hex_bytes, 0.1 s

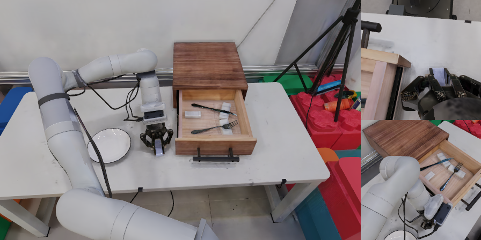R -89 808 551, 8 91 -40, -98 0 -19, 31. Camera 829, 0 74 67, 100 0 0

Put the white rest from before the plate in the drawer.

8587F873D800800800FFF
